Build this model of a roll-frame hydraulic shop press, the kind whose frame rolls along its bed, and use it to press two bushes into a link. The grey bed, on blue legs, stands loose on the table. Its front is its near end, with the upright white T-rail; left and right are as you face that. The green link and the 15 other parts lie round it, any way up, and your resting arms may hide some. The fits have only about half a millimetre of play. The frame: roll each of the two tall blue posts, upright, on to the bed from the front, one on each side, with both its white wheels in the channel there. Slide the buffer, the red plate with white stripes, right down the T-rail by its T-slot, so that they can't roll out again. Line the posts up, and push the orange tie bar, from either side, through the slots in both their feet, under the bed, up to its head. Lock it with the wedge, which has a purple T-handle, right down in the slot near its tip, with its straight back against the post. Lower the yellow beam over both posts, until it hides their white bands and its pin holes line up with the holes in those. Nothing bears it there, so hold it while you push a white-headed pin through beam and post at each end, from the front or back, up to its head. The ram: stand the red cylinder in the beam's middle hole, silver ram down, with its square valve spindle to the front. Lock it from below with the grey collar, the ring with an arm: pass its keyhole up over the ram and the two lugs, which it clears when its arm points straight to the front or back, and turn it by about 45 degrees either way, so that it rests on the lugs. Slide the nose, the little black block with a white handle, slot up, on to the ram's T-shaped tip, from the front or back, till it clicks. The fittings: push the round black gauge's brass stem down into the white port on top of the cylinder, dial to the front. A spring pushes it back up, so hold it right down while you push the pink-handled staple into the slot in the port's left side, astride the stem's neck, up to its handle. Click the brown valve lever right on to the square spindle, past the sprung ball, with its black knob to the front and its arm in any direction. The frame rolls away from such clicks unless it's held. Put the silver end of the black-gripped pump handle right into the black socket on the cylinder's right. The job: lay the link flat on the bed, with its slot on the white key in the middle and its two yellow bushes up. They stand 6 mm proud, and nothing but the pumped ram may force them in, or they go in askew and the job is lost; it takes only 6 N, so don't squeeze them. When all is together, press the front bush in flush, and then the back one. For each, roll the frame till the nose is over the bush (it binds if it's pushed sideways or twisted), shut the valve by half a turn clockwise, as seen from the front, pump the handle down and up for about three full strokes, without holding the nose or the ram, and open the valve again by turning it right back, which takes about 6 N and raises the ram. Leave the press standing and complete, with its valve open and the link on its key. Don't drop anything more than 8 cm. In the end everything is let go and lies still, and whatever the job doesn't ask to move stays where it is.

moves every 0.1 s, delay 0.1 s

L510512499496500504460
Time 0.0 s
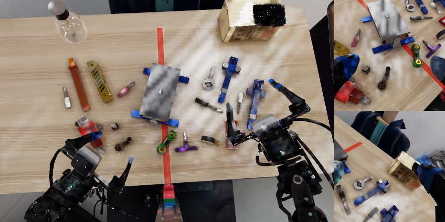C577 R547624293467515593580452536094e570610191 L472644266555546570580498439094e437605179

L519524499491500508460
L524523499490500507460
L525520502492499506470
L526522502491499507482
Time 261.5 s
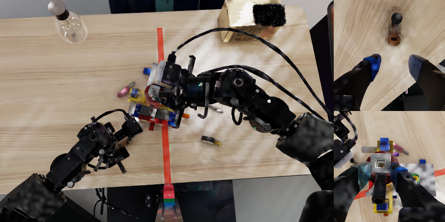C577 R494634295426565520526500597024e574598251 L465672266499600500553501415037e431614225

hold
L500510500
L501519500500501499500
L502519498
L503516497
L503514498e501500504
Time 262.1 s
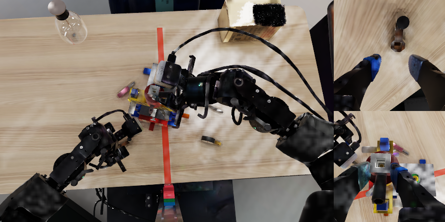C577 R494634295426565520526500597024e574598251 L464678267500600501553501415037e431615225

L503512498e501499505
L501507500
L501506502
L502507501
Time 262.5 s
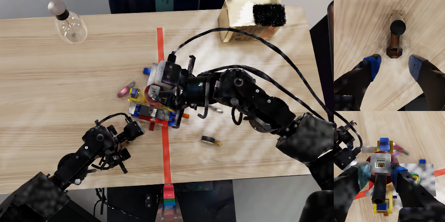C577 R494634295426565520526500597024e574598251 L464682266500600500552500415037e432615226

L503508500
L503508500
L503506500
L503503499
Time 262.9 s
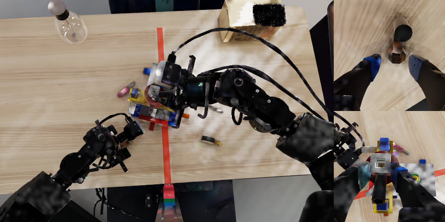C577 R494634295426565520526500597024e574598251 L464685266500600501553501415037e433615226

L503501499
L503500500500501499462
L503500500500501499462
L503500500500501499476
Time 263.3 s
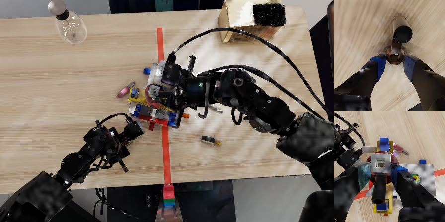C577 R494634295426565520526500597024e574598251 L464685266500600500553500415023e433615226

L503500500500500499479
L502500500500500499479
L502500500500500500479
hold
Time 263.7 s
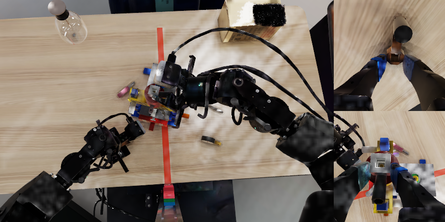C577 R494634295426565520526500597024e574598251 L465685266501600501552500415022e433615226

hold
hold
hold
L500489499500499499490
L501477499500498497490
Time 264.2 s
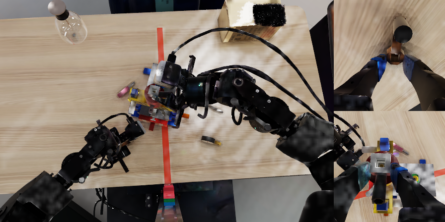C577 R494634295426565520526500597024e574598251 L465685266501600500552500415022e433615226

L501477499502493493490
L498485499503489491490
L499490495501487488490
L500490494501486487490
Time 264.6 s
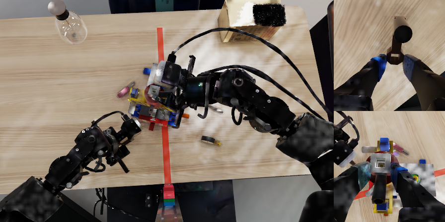C577 R494634295426565520526500597024e574598251 L467677266512599503560495420022e429613223

L500490495501485487490
L500491494501486487490
L500492494501486488490
L501492494501486488490
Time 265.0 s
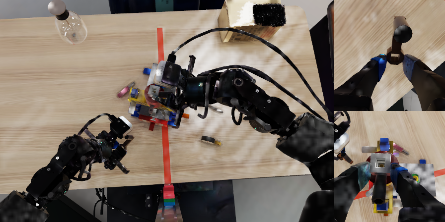C577 R494634295426565520526500597024e574598251 L470673264533594512574482435022e424609215

L502493494501486487490
L502493494501486487490
L502493494501486487490
L503493494501486487490
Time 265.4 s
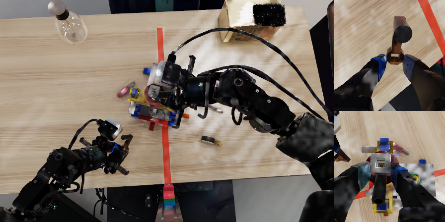C577 R494634295426565520526500597024e574598251 L472670264546586521580470448022e422607209

L503494494500486487490
L503494494500486487490
L504494495501486487490
L505494495501486487490
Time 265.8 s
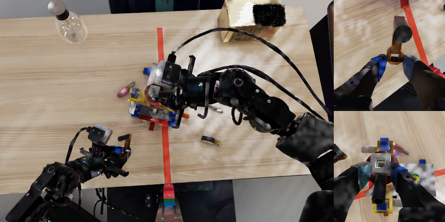C577 R494634295426565520526500597024e574598251 L474667263557575535581455464022e422605203

L507494496501487486490
L508493497501487485490
L508493498501486485490
L507494499501486486490
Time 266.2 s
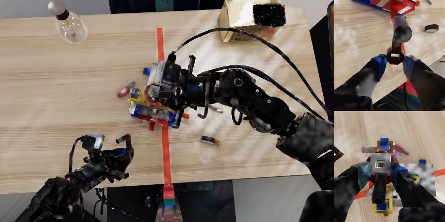C577 R494634295426565520526500597024e574598251 L477664263563561548576440476022e423605197

L508494499501486486490
L508493501501485485490
L508493502501485485490e521510480
L508493503501486485490e523510480
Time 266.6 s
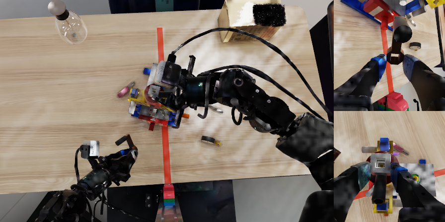C577 R494634295426565520526500597024e574598251 L481660263563545564564424489022e429607190

L507492504501485485490
L507492504501485485490
L508491506502485485490
L508491507502486485490
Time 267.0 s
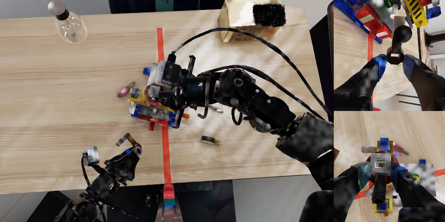C577 R494634295426565520526500597024e574598251 L484657266556530577549413498022e438611185

L508490508501486485490e530509487
L508489508501486485490e533509487
L507488511502485484490
L507488511502485484490
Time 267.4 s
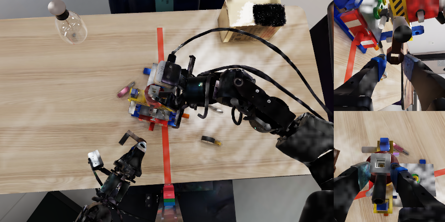C577 R494634295426565520526500597024e574598251 L488653269546516587529404503022e448614182

L507487513502485485490
L508485515502486484490
L508484517502486484490
L507483518502486485490
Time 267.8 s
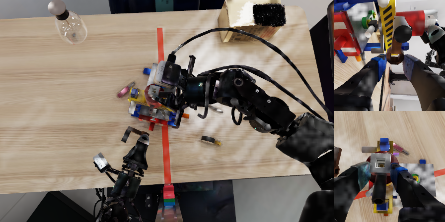C577 R494634295426565520526500597024e574598251 L490648274529506595508400504022e458616182

L506487516502490489490
L504492513502494494490
L502495510501497497490
L502496508501498497490
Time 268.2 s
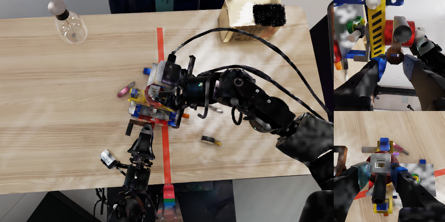C577 R494634295426565520526500597024e574598251 L492645278520502598498400502022e464618184

L501497508
L501498508e495505508
L501499508e494505509
L501499505
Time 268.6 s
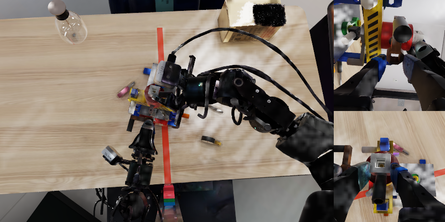C577 R494634295426565520526500597024e574598251 L493644281519501598495400502022e464619185

L499500503
hold
hold
hold
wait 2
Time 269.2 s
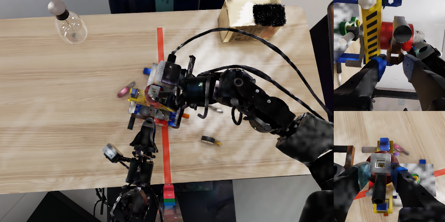C577 R494634295426565520526500597024e574598251 L493644282519500598495400501022e463620187

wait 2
L500500502
L500500505500500501490
L501500506
L502499506
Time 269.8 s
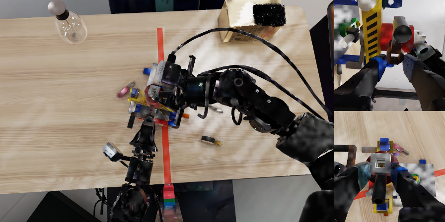C577 R494634295426565520526500597024e574598251 L493644283519501598496400502022e463621187

L502499505
L502499505
L503499506
L503499508
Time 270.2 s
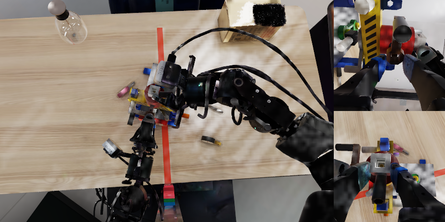C577 R494634295426565520526500597024e574598251 L493644285520501598497400502022e463621189

L503499509
L502499507
L503498507
L503499507
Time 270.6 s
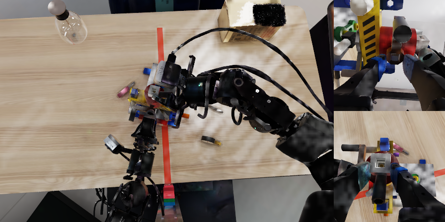C577 R494634295426565520526500597024e574598251 L494644287520501598497400502022e464622191

L503498506
L502498506
L502499506
L502499505
